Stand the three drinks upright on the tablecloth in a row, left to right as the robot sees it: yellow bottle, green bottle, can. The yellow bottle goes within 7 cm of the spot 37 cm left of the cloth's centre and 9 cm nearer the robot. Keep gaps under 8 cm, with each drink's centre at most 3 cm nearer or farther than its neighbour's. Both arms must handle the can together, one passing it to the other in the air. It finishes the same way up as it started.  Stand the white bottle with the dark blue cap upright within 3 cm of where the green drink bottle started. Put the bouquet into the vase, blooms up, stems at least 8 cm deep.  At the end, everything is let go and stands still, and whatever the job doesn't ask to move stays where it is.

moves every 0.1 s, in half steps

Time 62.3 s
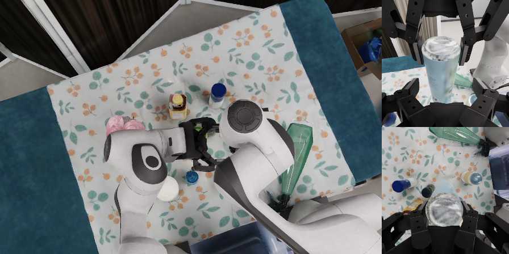C579 R529802298503600503509502400052e607738206 L526811297588547510511499401085e479733181

R486486482493498506490 L525518497
R486486482493498506490 L522518498
R486486482493498506490 L520516497
R486486482493498506490 L519516497
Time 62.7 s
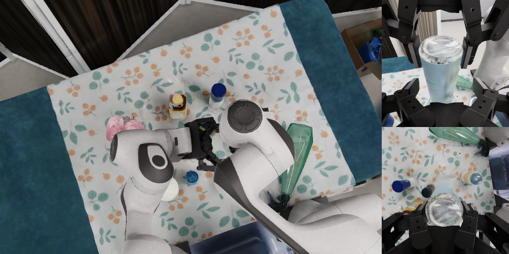C579 R529802298502600502509502400052e607738206 L529813297588547510511499401085e479733183

R486486482493498506490 L520516497
R488488487496496505490 L520516497
R492490493 L520516497
R497494497 L514514497
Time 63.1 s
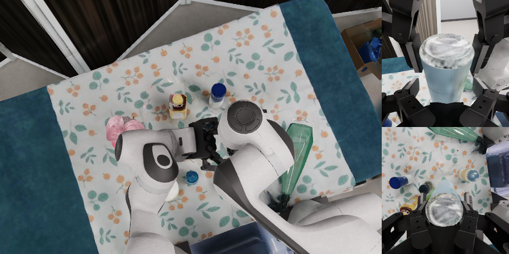C579 R527800296501600501510501401052e607738206 L531814297588547510511499401085e479732183

L509512495
L504508495
L503506497
L503506497
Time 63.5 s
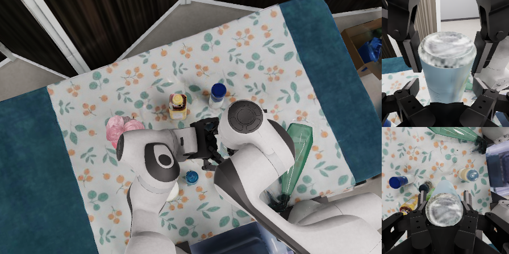C579 R527800296500600501510500401052e607738207 L532814297588547509511499401085e479732184

L503506497502500501460
L504506495502500501460
L502506494502500501460
L502506494502500501460
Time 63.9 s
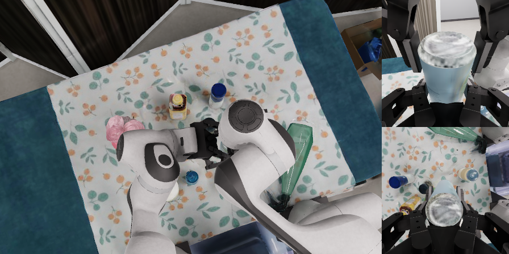C579 R527800296500600500510500401052e608737207 L532814297588546509511499401050e479732184

L501506496502500501460
L501506496501500503460
L501506496501500503460
L501506496501500503460
